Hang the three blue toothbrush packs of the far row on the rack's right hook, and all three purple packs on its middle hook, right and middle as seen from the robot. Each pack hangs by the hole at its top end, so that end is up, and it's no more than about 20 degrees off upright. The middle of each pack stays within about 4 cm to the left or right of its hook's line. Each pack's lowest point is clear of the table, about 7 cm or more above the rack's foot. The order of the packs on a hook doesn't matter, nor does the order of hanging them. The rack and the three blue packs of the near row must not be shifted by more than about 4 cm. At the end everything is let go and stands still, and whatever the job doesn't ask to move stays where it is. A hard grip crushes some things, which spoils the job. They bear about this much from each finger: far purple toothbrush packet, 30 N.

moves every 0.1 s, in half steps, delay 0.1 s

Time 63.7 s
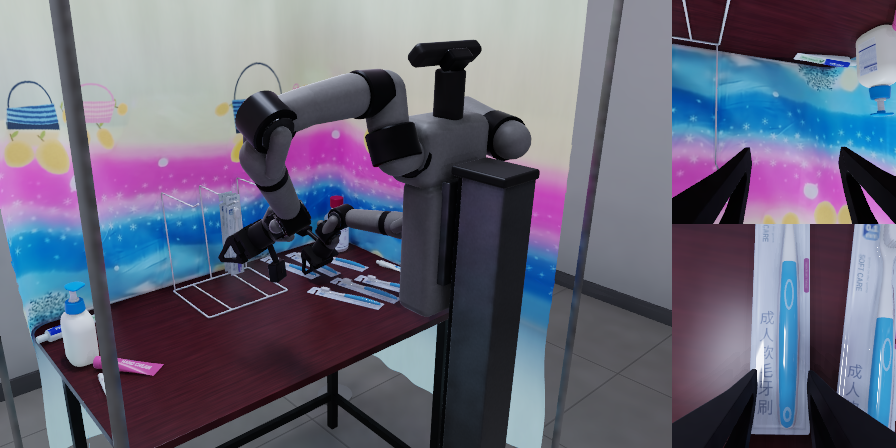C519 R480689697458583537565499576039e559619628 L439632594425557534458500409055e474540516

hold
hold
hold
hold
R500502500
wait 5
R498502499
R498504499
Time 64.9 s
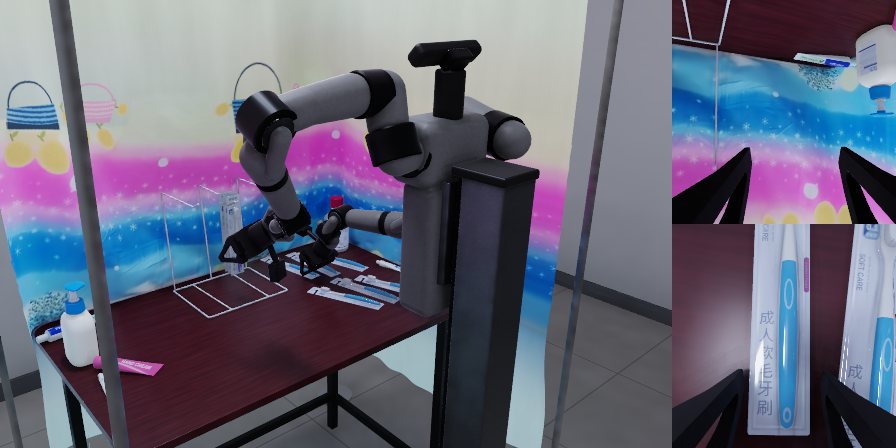C519 R480689697458583537565499576049e559619628 L439632594425557534458500409055e474540516

R498504499
R499504502
R499504502
hold
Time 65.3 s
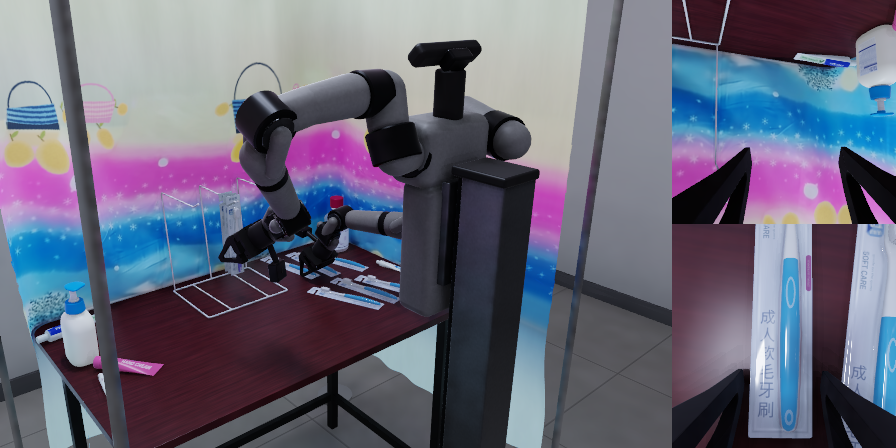C519 R480690697458583537565499576049e558619628 L439632594425557534458500409055e474540516

R498502499500500500495
R500502500500500500495
R500502500500500500492
R502502501498500499492
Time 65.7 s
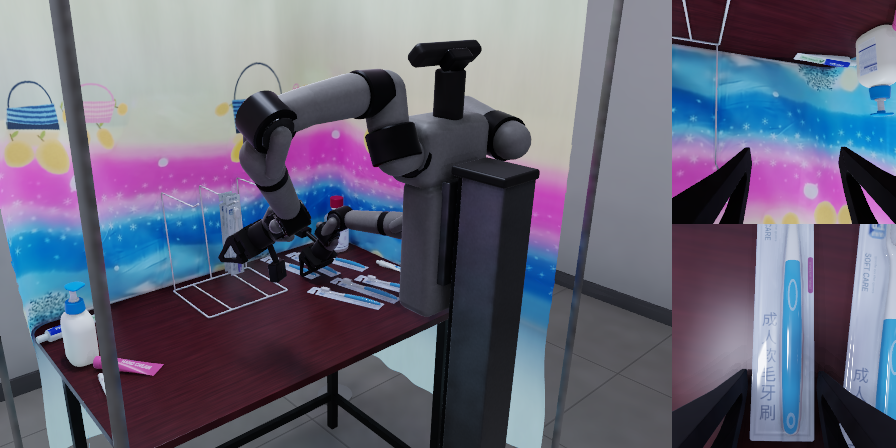C519 R479690697457582537565499576043e558618628 L439632594425557534458500409055e474540516

R503502500498500499492
R501502498500500500492
R500500497500500500495
R501502498500500500495
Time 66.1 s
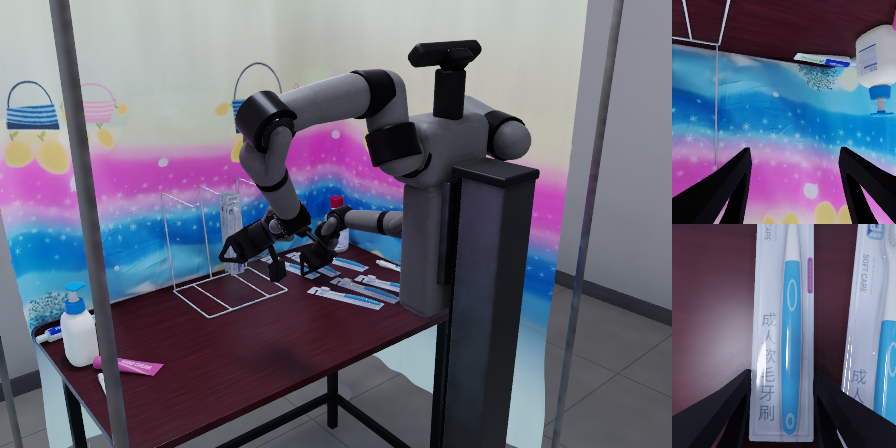C519 R479690697457583537565499576039e558618629 L439632594425557534458500409055e474540516

R500500500500500500506
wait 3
R504480495
R509458492502498501500
R521434476507490511500
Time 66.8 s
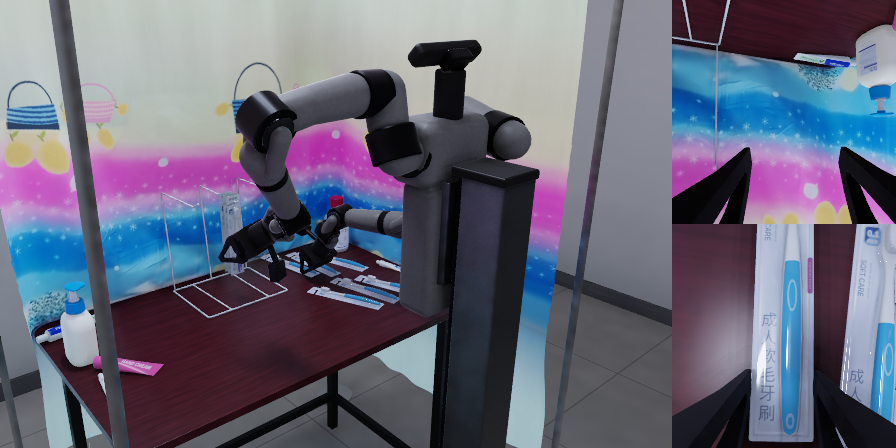C519 R479687697456582537565500576039e560620627 L439632594425557534458500409055e474540516

R541432464511484518500
R560438438518484526500
R566438419523484532500
R554438402525488542500
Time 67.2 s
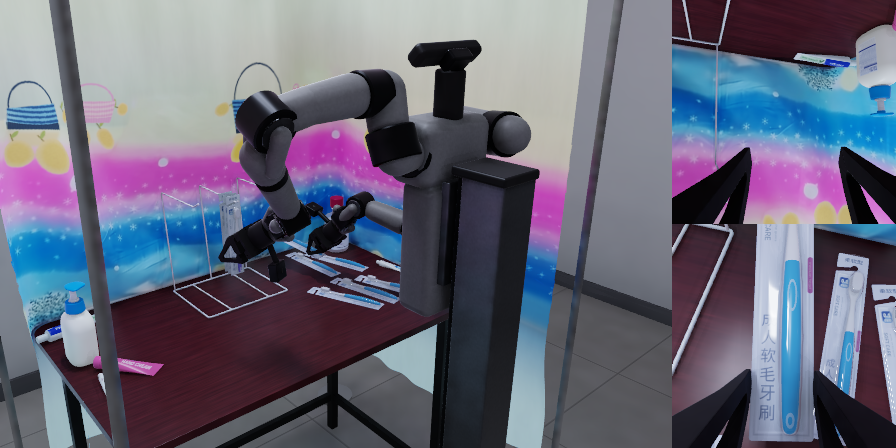C519 R485669691441568543558499582039e578628620 L439632594425557534458500409055e474540516

R546438403526490546500
R543440400527492549500
R543436400527494549500
R520448396528500545500
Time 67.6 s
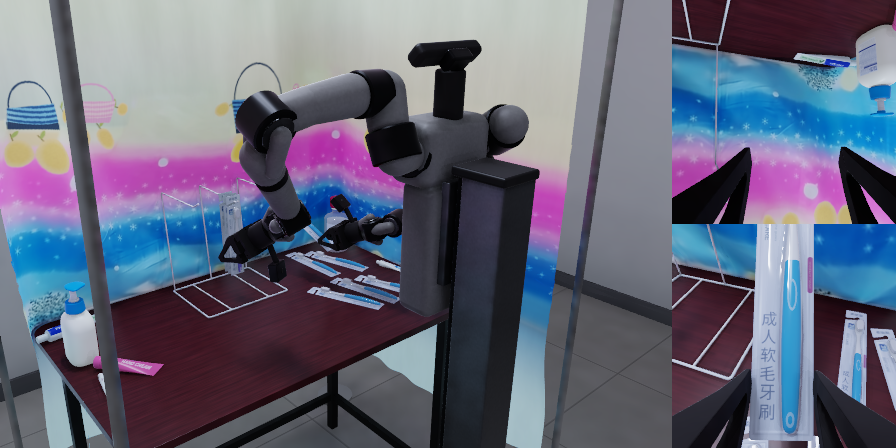C519 R493653673419533549552500585039e601632602 L439632594425557534458500409055e474540516

R495456391529506543500
R471480404523512532500
R479498453510510513500e480502478 Le500500500
R489500491e494502510 Le500500500
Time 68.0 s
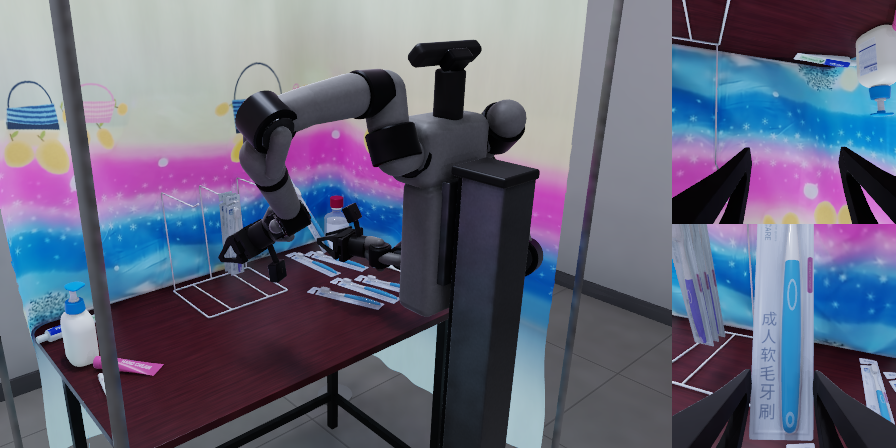C519 R491646653416504555555498584039e607630589 L439632594425557534458500409055e474540516

R502488513e508500531 Le500500500
R478490479508506509500
R476494472507506511500e482504509 Le500500500
R473506482504502508500
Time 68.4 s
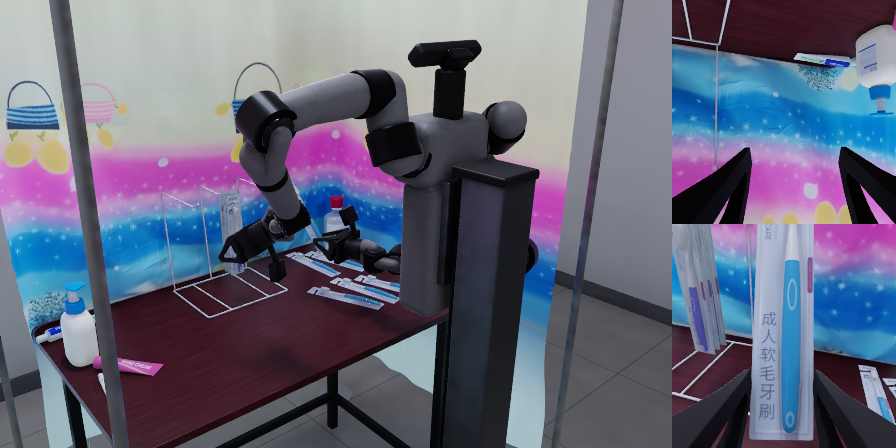C519 R489645651418499558558497582039e605631592 L439632594425557534458500409055e474540516

R489498509503502505500e489502525 Le500500500
R481504507503502505500
R485500503
R492502501
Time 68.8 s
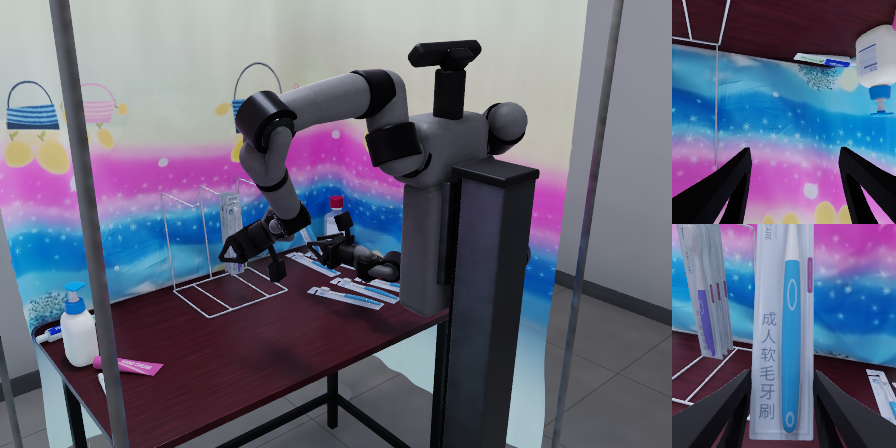C519 R486647650419495558558497581039e602632594 L439632594425557534458500409055e474540516

R499492502
R499494502
R500494503
R499494502
R499494502
R499496502
hold
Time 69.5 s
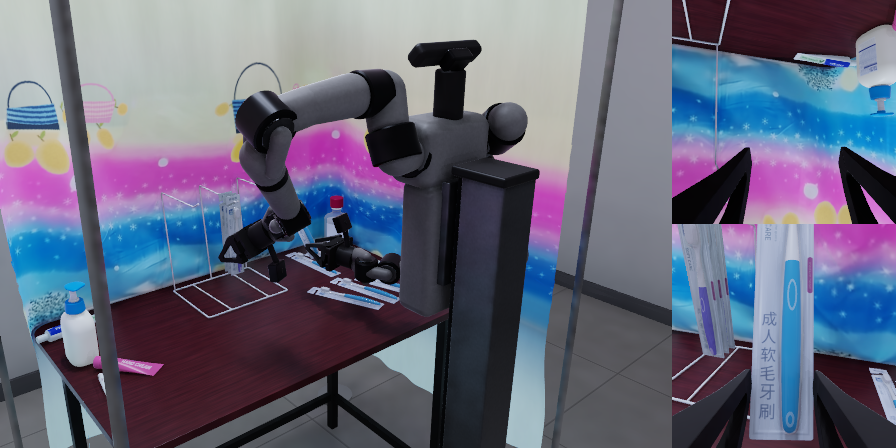C519 R485647650419495558559498581039e601632594 L439632594425557534458500409055e474540516

hold
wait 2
R497502503
R493504505502498501500
R491506508
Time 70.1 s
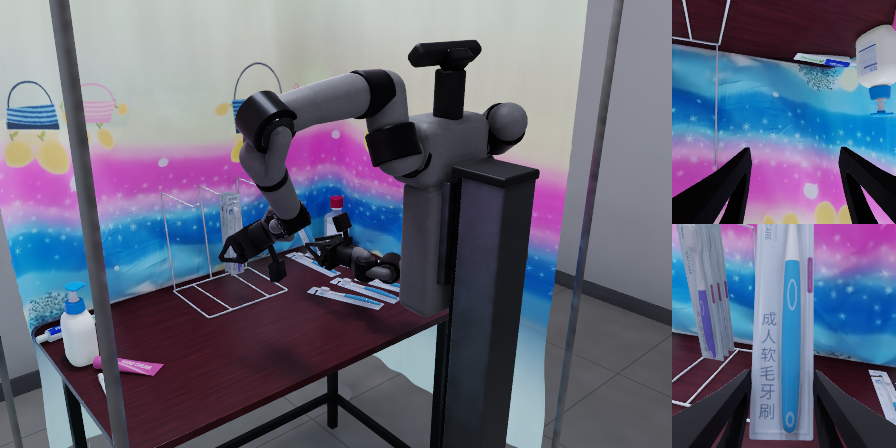C519 R485646650419494558559498581039e601632594 L439632594425557534458500409055e474540516

R491512508e485502496
R494512510500498500500e488502495
R494510508
R495516503500496500500
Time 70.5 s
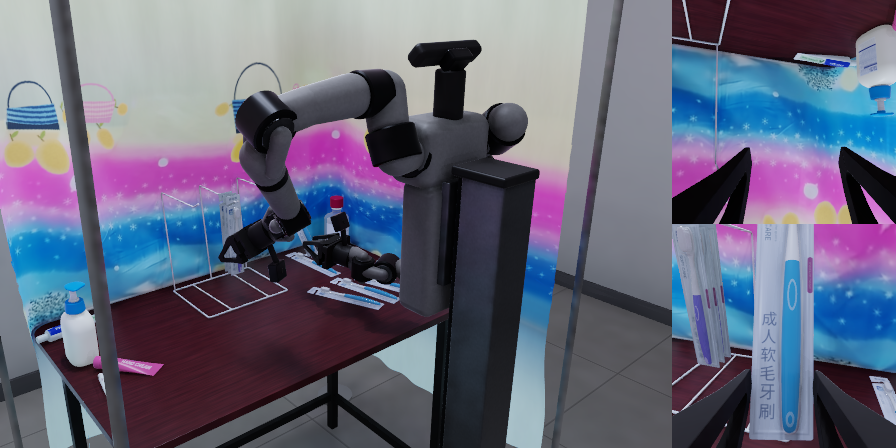C519 R483647652419492558558498581039e598632594 L439632594425557534458500409055e474540516

R496510505
R499504504
hold
R498504499
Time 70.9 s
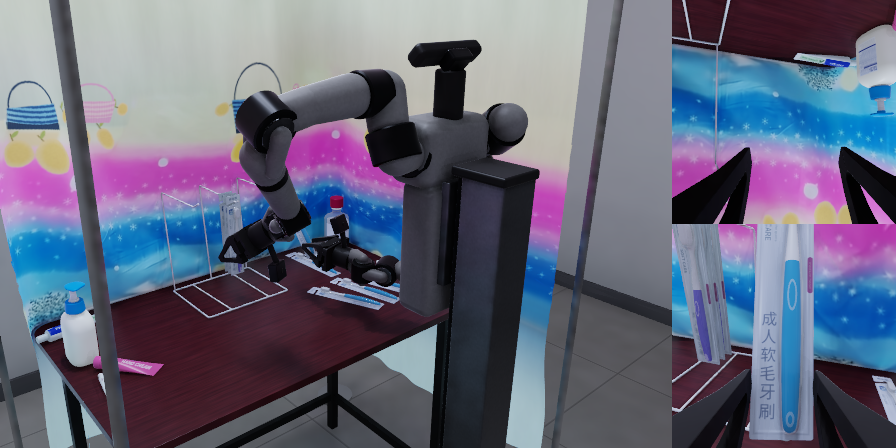C519 R482648652418492557558498582039e598632595 L439632594425557534458500409055e474540516

R498506499
R498504499
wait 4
R499506502
R497508503
